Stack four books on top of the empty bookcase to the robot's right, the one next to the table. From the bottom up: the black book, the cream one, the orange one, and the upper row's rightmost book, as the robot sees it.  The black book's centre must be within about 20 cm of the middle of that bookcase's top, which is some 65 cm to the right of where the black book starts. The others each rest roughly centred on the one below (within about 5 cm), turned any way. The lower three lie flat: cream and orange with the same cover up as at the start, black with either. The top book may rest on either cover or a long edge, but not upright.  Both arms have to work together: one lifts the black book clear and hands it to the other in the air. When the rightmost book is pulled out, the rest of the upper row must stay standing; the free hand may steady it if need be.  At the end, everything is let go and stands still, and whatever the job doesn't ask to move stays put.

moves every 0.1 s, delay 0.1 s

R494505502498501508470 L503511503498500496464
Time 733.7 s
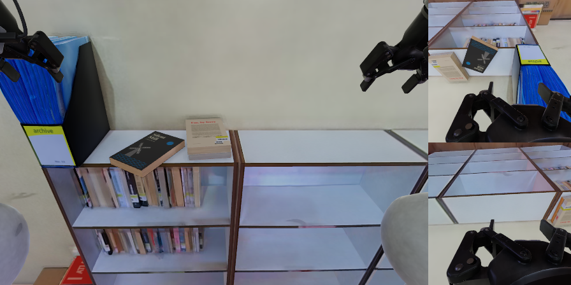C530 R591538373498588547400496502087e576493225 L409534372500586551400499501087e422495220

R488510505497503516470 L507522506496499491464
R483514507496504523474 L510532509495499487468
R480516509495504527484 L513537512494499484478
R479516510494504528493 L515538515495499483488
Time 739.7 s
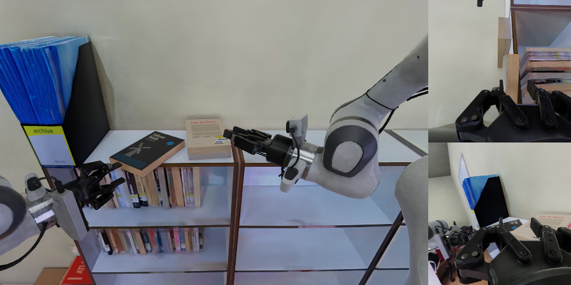C530 R510571392415489551547526584058e607477310 L434602386563501577499600499052e349513272

R501498507498502502500 L500500504
R501497507498502502500 L500500502
R501497507498502502500
R501497507498502502500
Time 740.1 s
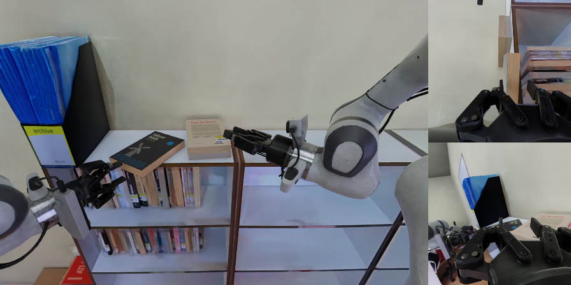C530 R510571392415489551547527584058e607477310 L434602387563501578499600500052e349513273

R501497507498502502500
R495498507493502506500 L506499514
R489499506489502508500 L512498528
R484500504486501510500 L518497537
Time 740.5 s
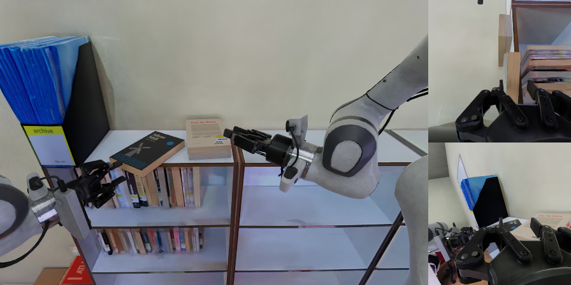C530 R509571393416489553547532582058e608478311 L434602389561500579500600500052e348515276

R479502502483500512500 L518498532
R476503502480500513500 L515499523
R475504502477500514500e522523525 L508501512499502501460
R474505502476500515500e523526526 L502501504499501501460
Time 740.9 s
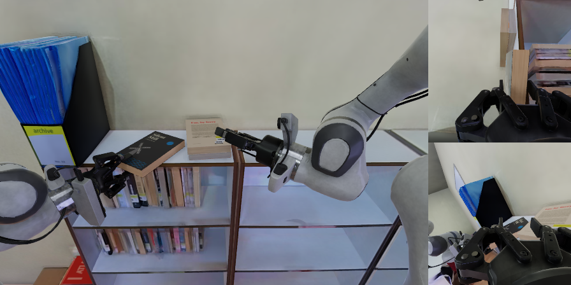C530 R503572392417489554543549576058e610480315 L439601397562499578501600501050e346518283

R474504502476500515500 L499501501499500501460
R475505503475501515500 L498501499499500502461
R475505502475500515500 L499500499499500501471
R475505502475500514500e518529527 L499500499499500501471
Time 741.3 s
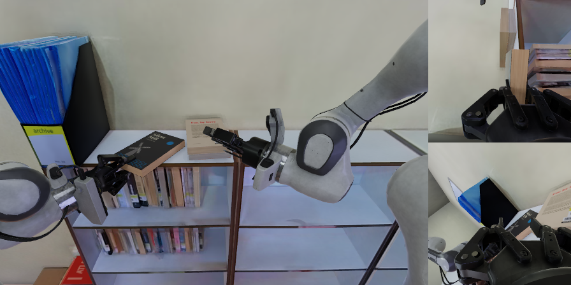C530 R495573392418491556534571562058e614486321 L439601397563499578501600501028e346519284

R477505502477499513500e517528525 L495485500499495501471
R480505502479500512500 L492471500499490501490
R483504503482500511500 L489459500499486501490e507486460
R482505502481500511500 L495447499501486501490e510482459
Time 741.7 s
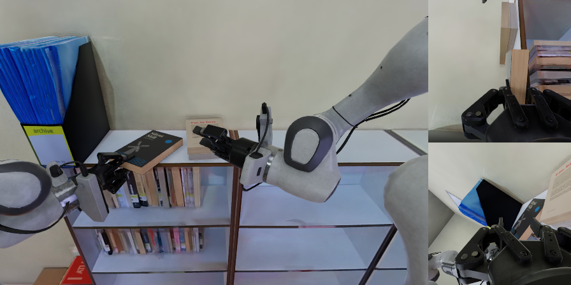C530 R488574391418494556524587544058e617491327 L438600399558501582501600499028e346518283

R480506502480499511500 L501441500502486501490
R484505502484500509500 L505453497502490501490
R483505503484500508500 L520464499501496502490
R484505503484500508500 L529472503
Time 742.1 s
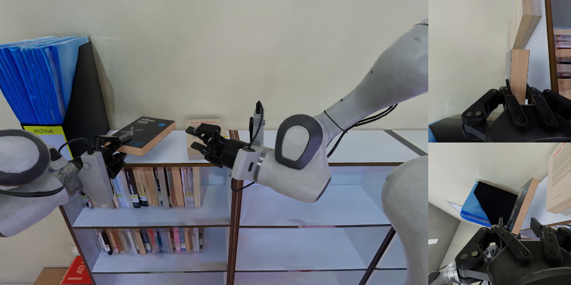C530 R482575390417497556514596525058e618496332 L438586401545501589501600498028e348515277

R484505503485500508500e506525519 L534475507
R486505503487500507500e506524518 L536477508503503501490e504489527
R488505504489500506500 L534480508503503501490e504491527
R491505504491500505500 L528483508503503501490
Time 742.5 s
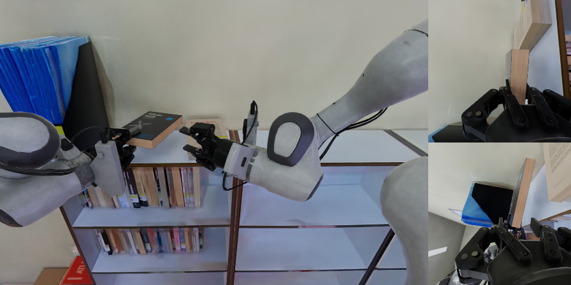C530 R478576389417499555507599513058e618500335 L445582403545502589501600497028e348513281

R493504505492500504500 L521484508503502501490
R494504505494501503500 L516484508503502501490
R495504505495501503500 L514484507503502501490
R495504504496501502500 L513484506504502501490
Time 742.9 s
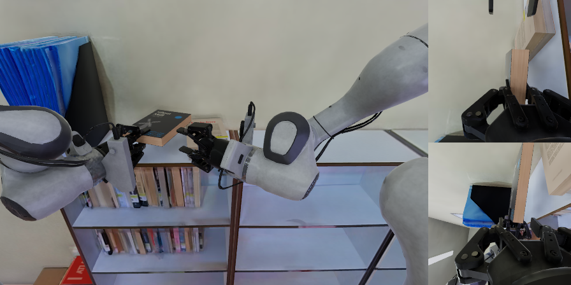C530 R475576389417500555502600504058e619504338 L452581405546503589501600497028e349513287

R496504504496500502500 L513484505504502501490
R496504504497500502500 L513484505503502501490
R496503504497501501500 L512484505503501501490e502497507
R497503504 L510485504503501501490e502497504
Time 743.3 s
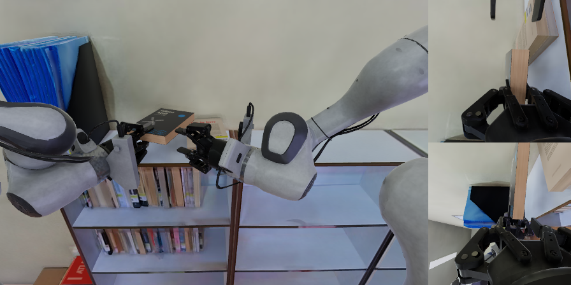C530 R474577389416500555500600501058e619505339 L454580406547503588500600497028e349513290

R498503504 L508486502504501500490
R499503504 L506485502504501500490
R499503505 L505485501504501499490
R500503505 L504485501504501499490
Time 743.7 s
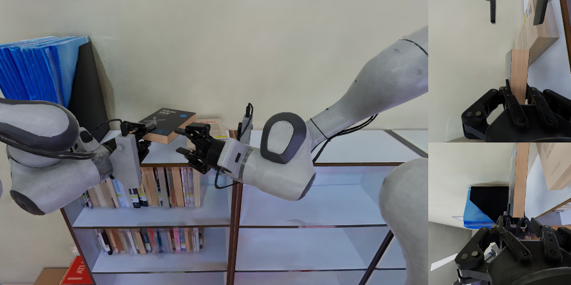C530 R474577389416500555500600499058e619505340 L455580406547503588499600497028e349513291

R500503505 L504485501504501499490
R500503504 L504485501504501499490
R500503504 L504485501504501499490
R500503504 L504485501504501499490
R500503504 L504486501503501499490
R500503504 L503489500
R499502504 L502493499
R499501503 L500496499
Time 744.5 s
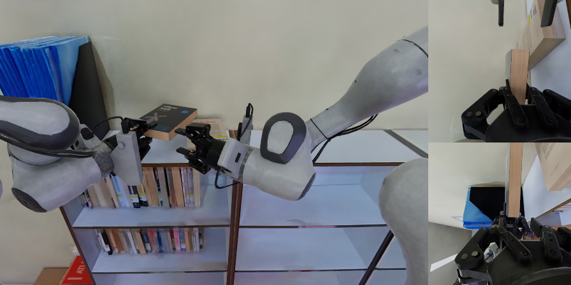C530 R474577390417500555500600499058e619506340 L456577407548501588499600500028e349512291

R499501502 L499497499
L499498499
L499498499
L499498499
L499498499
L499498499
L499498499
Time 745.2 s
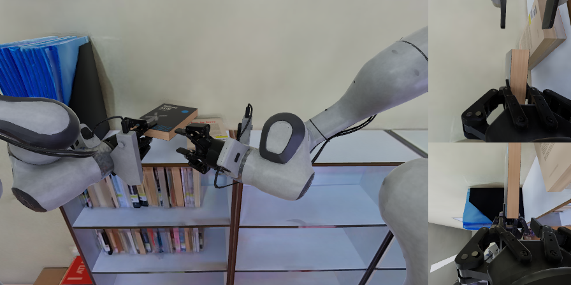C530 R474577390417500555500600499058e619506340 L456577407548501588499600500028e349513291

L499498499
L499498499
L499498499
hold
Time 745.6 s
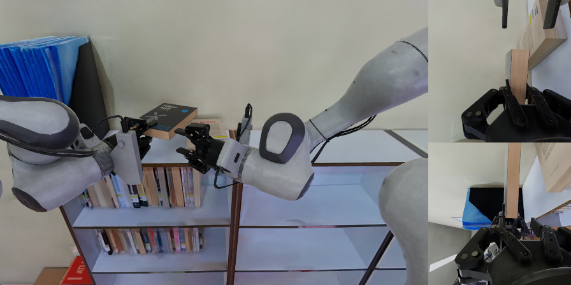C530 R474578390417500556500600500058e619506340 L456577407547500588500600500028e349513291

hold
L501501498
L501501498
L501501498
R489498510 L501501498
R478496520 L501501498
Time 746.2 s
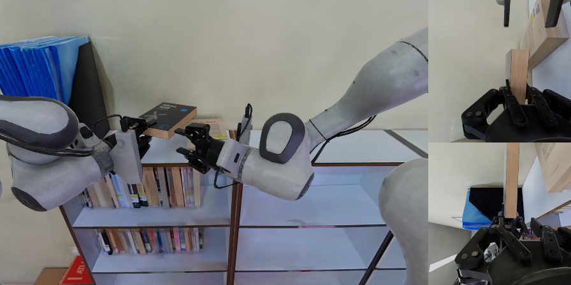C530 R474578390417500556500600500058e619506341 L455576407547500588500600500028e349513291

R476496520 L501501498
R469496523 L501501498
R466496526 L501501498
R473497523 L501501498
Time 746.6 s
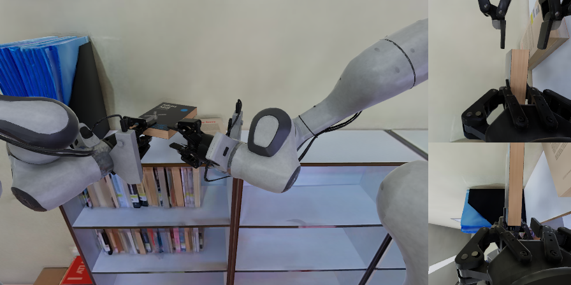C530 R467577396417500556500600500058e613507345 L456576407547500588500600500028e349513291

R481497517 L501501498e497507498
R490498510 Le496508498
R497498506500500501460e500505503
R500498504500500501460
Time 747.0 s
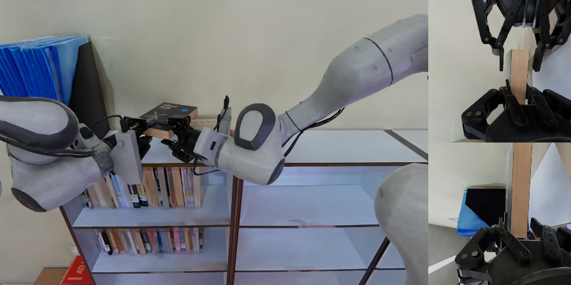C530 R461576400417501555501600500056e608508349 L456576407547500588501600500028e349513290

R501498503500500501460
R500497502501500501460 L500502500
R501497502501500500464
R502497502501500500471 L502498501
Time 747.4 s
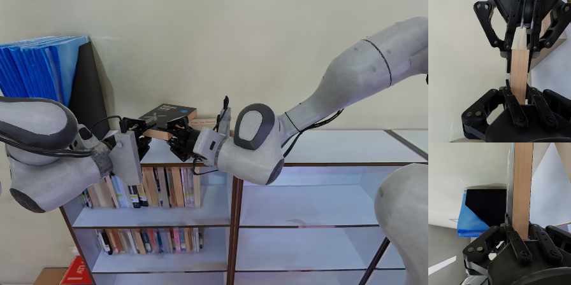C530 R461576401417501556500600499028e608509349 L455577406547501588501600499028e349514290

R502497502501500500471 L502498501
R502497502501500500471 L502498501
R502497502 L502498501
R502498503 L502499501
R502498502 L502499501
